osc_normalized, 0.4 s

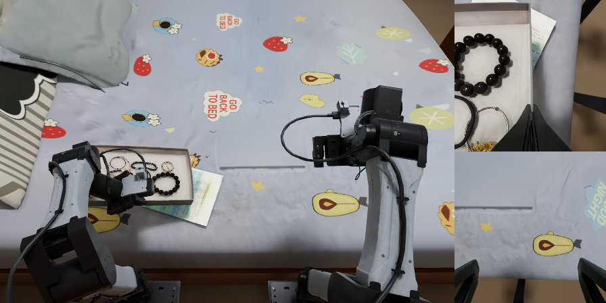R 276 -270 314, 47 0 -88, 3 -100 1, 98. L 227 232 141, 7 -50 -87, -99 -16 2, 2. Camera -83 -9 869, 55 0 -84, 0 -100 0

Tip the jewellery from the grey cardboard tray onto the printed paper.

[0.000, 0.000, 0.000, 0.000, 0.000, 0.000, -1.00, -0.008, 0.028, -0.018, 0.017, 0.013, -0.002, 1.00]
